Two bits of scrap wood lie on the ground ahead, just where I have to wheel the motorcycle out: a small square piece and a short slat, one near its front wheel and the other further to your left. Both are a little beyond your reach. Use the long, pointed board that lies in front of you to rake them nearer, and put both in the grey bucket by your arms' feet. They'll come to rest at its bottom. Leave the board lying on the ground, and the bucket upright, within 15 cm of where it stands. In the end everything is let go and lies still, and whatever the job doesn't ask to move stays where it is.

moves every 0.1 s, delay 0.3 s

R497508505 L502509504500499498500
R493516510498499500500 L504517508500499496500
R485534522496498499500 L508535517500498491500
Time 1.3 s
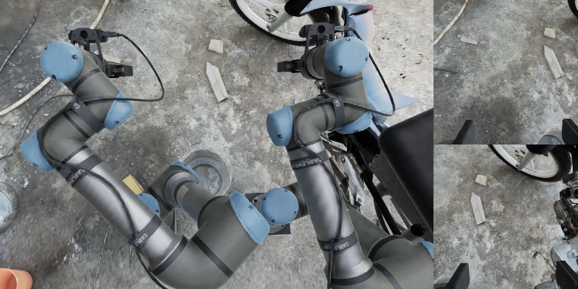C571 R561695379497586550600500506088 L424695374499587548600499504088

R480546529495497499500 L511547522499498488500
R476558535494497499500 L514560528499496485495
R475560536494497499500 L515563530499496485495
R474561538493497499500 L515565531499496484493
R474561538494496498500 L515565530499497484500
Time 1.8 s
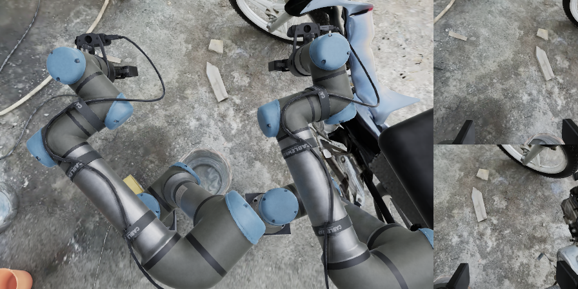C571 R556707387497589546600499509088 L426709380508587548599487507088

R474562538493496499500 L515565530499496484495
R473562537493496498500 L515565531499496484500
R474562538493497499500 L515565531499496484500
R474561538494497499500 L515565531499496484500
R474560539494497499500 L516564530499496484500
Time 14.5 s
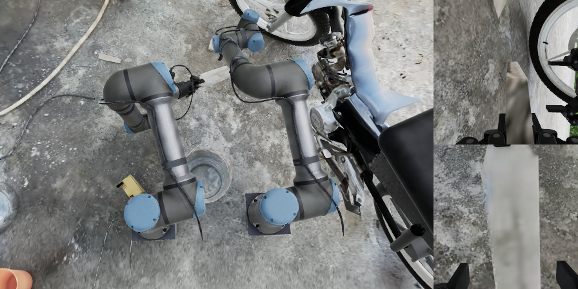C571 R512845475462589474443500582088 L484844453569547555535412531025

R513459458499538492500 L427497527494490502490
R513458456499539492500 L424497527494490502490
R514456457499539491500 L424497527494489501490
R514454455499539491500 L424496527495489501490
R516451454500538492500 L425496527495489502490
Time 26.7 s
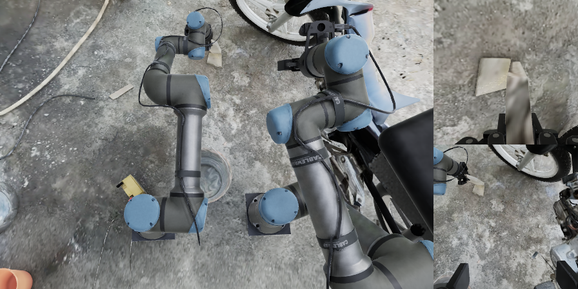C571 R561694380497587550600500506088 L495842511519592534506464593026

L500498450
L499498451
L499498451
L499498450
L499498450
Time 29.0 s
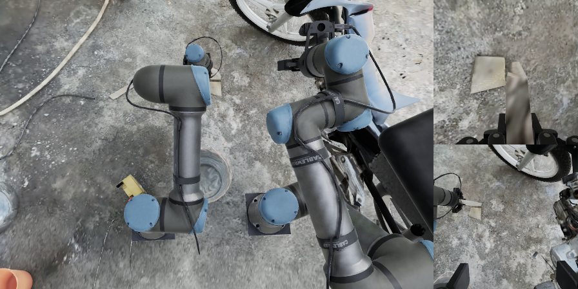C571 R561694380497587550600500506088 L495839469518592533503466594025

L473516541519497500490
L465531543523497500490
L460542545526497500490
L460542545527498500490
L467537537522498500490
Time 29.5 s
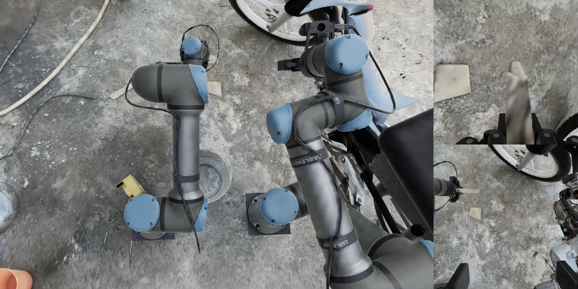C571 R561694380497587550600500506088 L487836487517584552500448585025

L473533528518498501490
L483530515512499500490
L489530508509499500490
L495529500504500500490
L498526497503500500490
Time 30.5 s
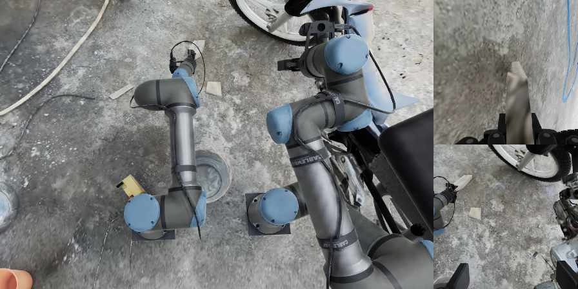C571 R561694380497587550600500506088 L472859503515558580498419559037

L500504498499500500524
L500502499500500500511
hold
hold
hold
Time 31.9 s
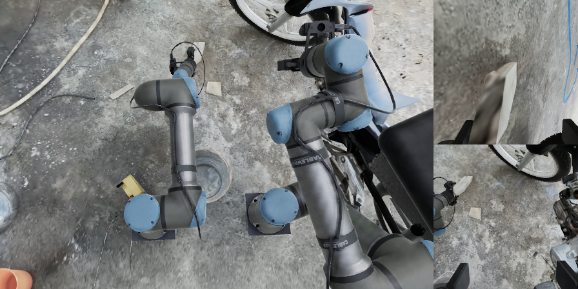C571 R561694380497587550600500506088 L472861502515558580498419559088

L499536483
L498535483
L498532483
L497520475
L495510468
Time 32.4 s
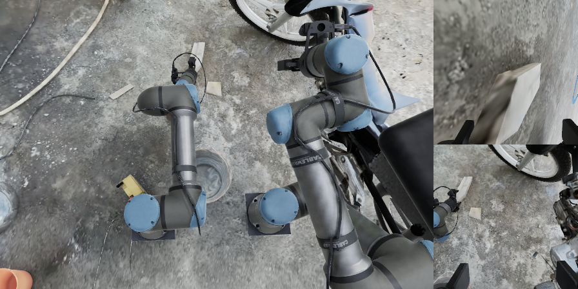C571 R561694380497587550600500506088 L473876496515558580498419559088

L494502469
L495497479
L497496491
L499496497
L499497502
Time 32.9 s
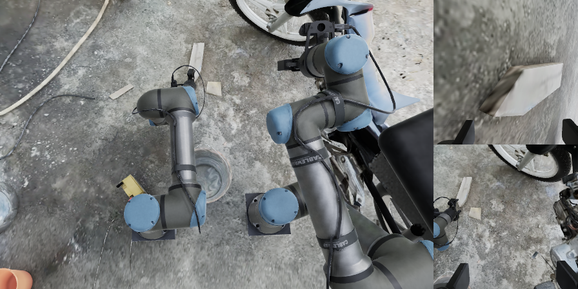C571 R561694380497587550600500506088 L471883484515558580498419559088

L500497502
L500498501
hold
hold
hold
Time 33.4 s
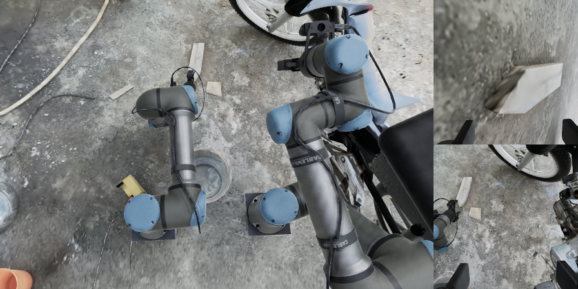C571 R561694380497587550600500506088 L471883482515558580498419559088

hold
L501492500497496498500
L502484500495492497500
L506474500490483493500
L510472499487478491500
L515475499483472488500
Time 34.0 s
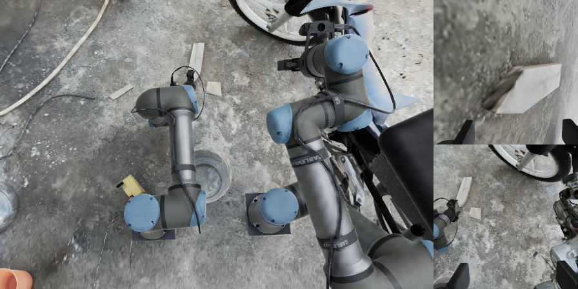C571 R561694380497587550600500506088 L471881482513559580495420560088

L516483499482470487500
L519492499481468487500
L520498499481468487500
L521501500481469487500
L521503500481469487500
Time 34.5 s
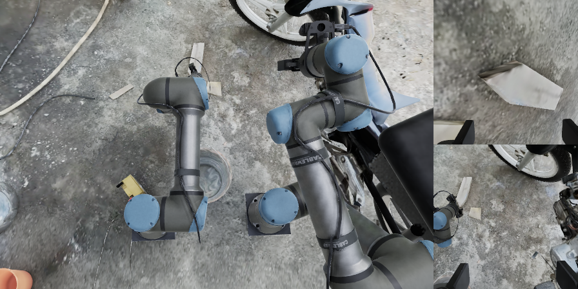C571 R561694380497587550600500506088 L476871482496575565459439568088

L521505499482469487500
L522506499482468487500
L524511499482468487500
L526515499481469487500
L526526497482471488500
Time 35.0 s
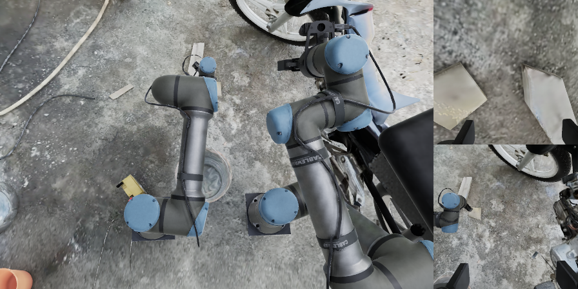C571 R561694380497587550600500506088 L485873481488593535419470551088

L526530498483473489500
L520529498488481492500
L515523498492487495500
L507513497496495498500
L503507498498497499500
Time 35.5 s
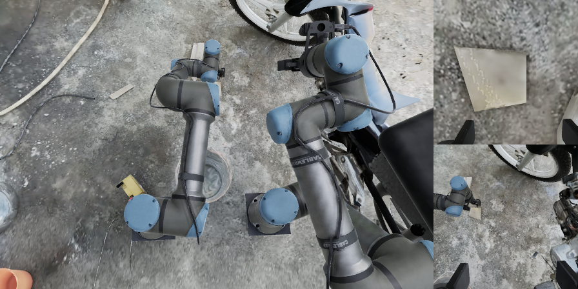C571 R561694380497587550600500506088 L496881481497600505401496513088

L501503498
L500503498
L500502499
L500502499
hold
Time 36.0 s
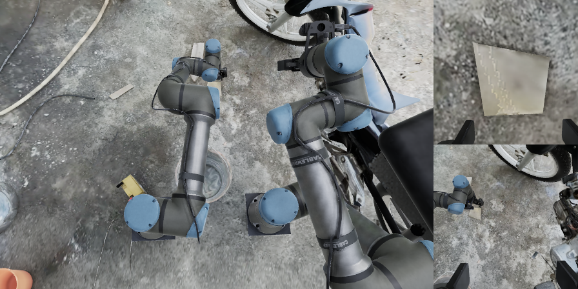C571 R561694380497587550600500506088 L499884481500600500400500505088

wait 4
L501508499
L502516499
L503523499
L503523499
L502521499
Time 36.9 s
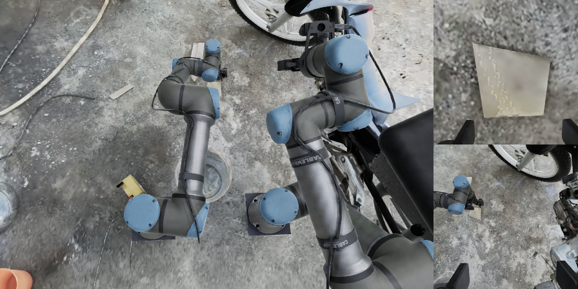C571 R561694380497587550600500506088 L499886481500600499400500505088

L501519499
L500511500
L500505500
hold
hold
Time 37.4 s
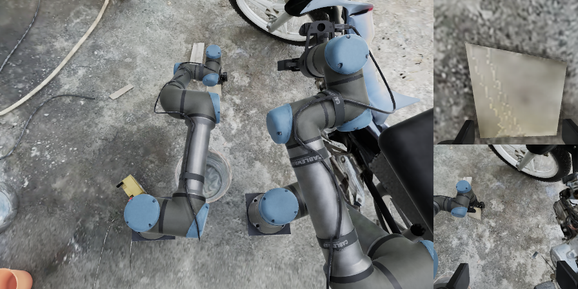C571 R561694380497587550600500506088 L500896480500600499400500505088

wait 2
L500499500500500500475
L500499500500500500475
L500500500500500500476
L500497499500500500484
L501497502501500500484
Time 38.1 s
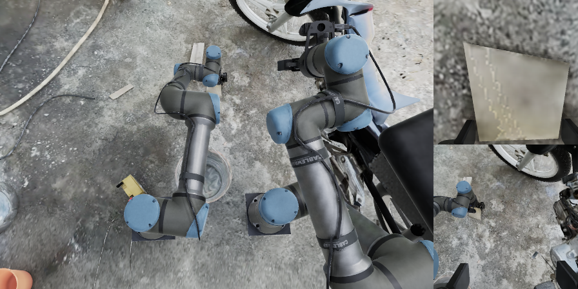C571 R561694380497587550600500506088 L500896480500600500400500505083

L500497499500500500484
L500497502
L500497502
L501497502
L501497502
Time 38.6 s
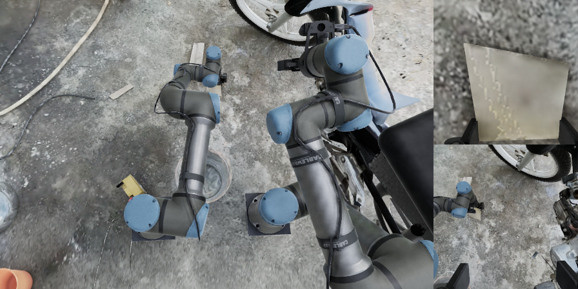C571 R561694380497587550600500506088 L500896479500600499400500505079

L500488501
L500478500
L499459490
L498449480501501500490
L497449460501503501490
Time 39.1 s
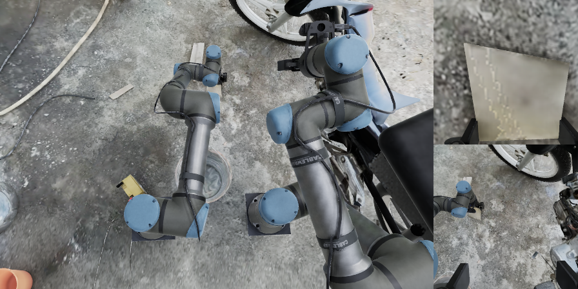C571 R561694380497587550600500506088 L500894480500600499400500505079

L496457448501504501490
L495465434500504501490
L494464433501504501490
L494465432501504501490
L494465432501504501490
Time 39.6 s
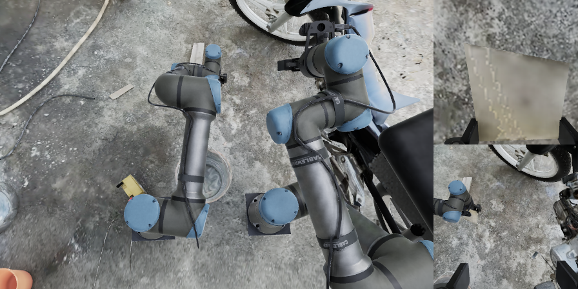C571 R561694380497587550600500506088 L498873462499600500400499509079

L494466432501504501490
L494466431501504501490
L494466430501504501490
L494467430501504501490
L494470429501504501490
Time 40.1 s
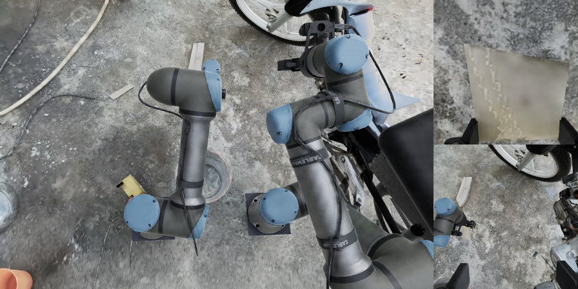C571 R561694380497587550600500506088 L496859433498600501401498514079

L494473429501504501490
L494478427500503501490
L494481426
L493486424500502501490
L493489424
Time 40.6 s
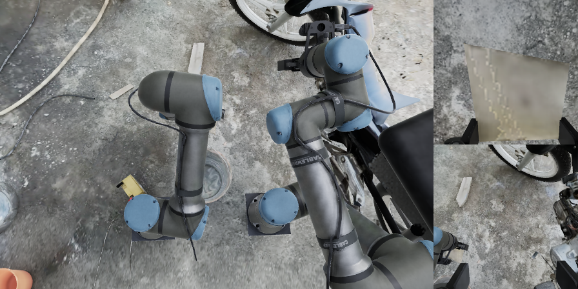C571 R561694380497587550600500506088 L493846401497600503402496520079

L493494423
L493497423
L493500427
L494500432
L496501449
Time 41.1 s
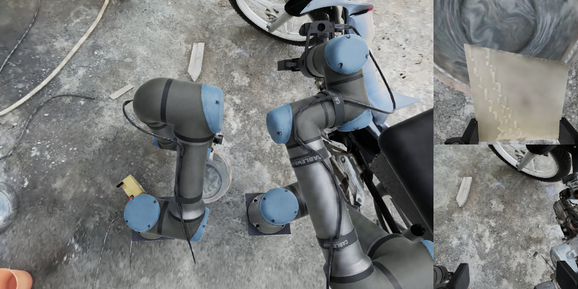C571 R561694380497587550600500506088 L490840367496600503403495522079

L497501462
L498501484
L499501492
hold
hold
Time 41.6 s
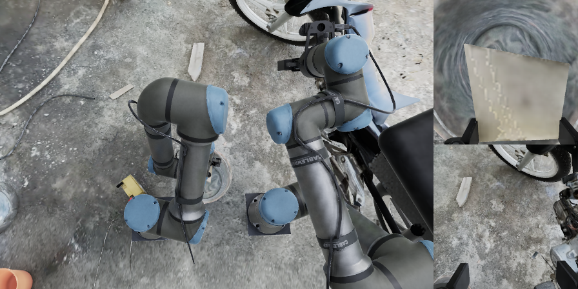C571 R561694380497587550600500506088 L488840343496600503403495522079

L499512499
L499522499
L499544498
L500556499
L499569498
L499569498
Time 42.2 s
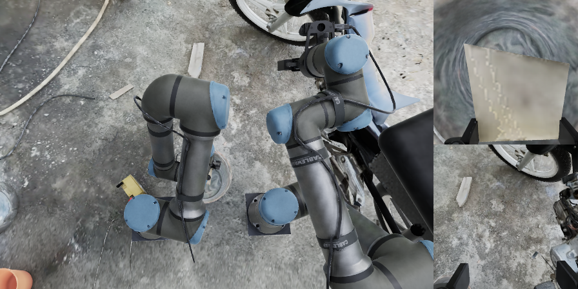C571 R561694380497587550600500506088 L488845342496600503403495522079

L499568497
L499565497
L500552498
L500541498
L500529499500500501514
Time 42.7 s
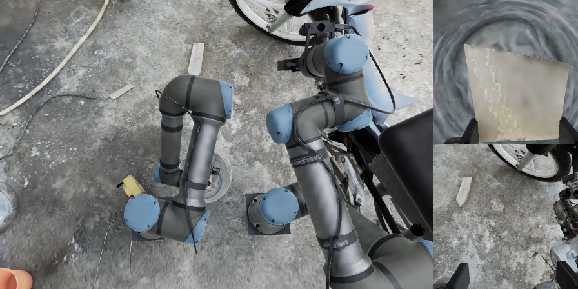C571 R561694380497587550600500506088 L488874341496600503403495522079

L499526499500500501509
L500515499500500500509
L500507499
hold
hold
